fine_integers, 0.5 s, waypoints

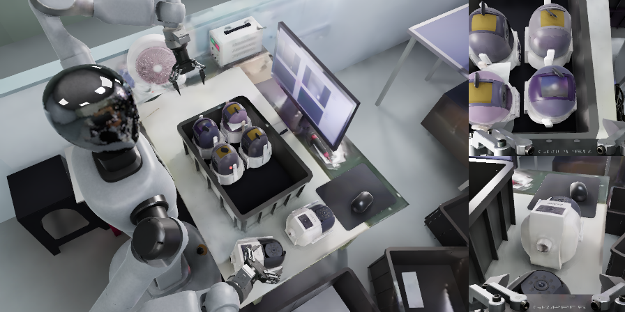R 297 -331 183, 78 23 -58, 26 -96 -2, 102. L 329 318 384, 1 -38 -93, -100 -4 0, 101. Camera 32 -534 1346, 26 45 -85, 87 -49 0
29669,-33140,18259,-26519,-3405,-13639,10180,32882,31786,38436,20462,-19718,3992,10144

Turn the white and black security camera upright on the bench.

29669,-33140,18259,-26519,-3405,-13639,10180,33411,34153,40849,20632,-19708,4042,10180
